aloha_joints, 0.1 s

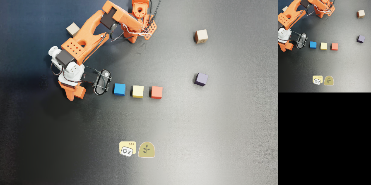R joints 37 25 -32 92 25, 206 -151 65, 7 -5 -100, -96 25 -8, 47. Camera 353 28 705, -22 -2 -98, -8 100 0
[0.641, 0.437, -0.550, 1.598, 0.432, 0.41]

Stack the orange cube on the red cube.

[0.664, 0.444, -0.562, 1.600, 0.440, 0.41]
